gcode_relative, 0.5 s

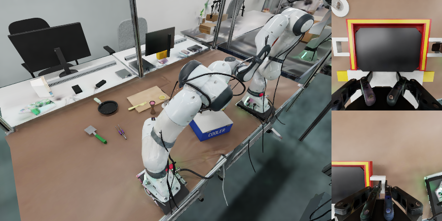R 148 -218 112, 1 4 -100, -32 -95 -4, 12. L 119 -39 109, -3 2 -100, -31 -95 -1, 75. Camera -352 753 964, 55 -46 -70, -64 -77 0

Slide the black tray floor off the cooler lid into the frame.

T1 G91 G1 X-0.1 Y-0.2 Z-0.3 A-0.1 B0.0 C0.0 S0.1
T2 G91 G1 X-4.8 Y2.1 Z5.3 A-0.2 B-0.9 C0.1 S75.1
